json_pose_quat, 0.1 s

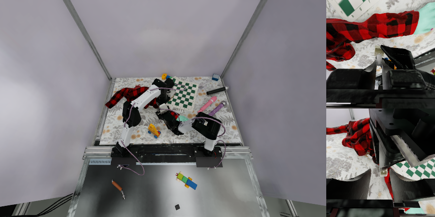R 306 34 113, 90 42 -14, 44 -89 16, 53. L 314 32 147, 11 -9 -99, -71 -70 -1, 15. Camera -184 5 957, 51 1 -86, 0 -100 -2
{"right": {"position": [0.306, 0.034, 0.113], "rotation": [0.089, -0.721, -0.222, -0.650], "gripper": 0.053}, "left": {"position": [0.314, 0.032, 0.147], "rotation": [0.022, 0.919, -0.387, 0.070], "gripper": 0.015}}

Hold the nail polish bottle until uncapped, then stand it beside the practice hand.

{"right": {"position": [0.310, 0.030, 0.113], "rotation": [0.083, -0.722, -0.214, -0.652], "gripper": 0.052}, "left": {"rotation": [0.022, 0.919, -0.387, 0.071], "gripper": 0.001}}
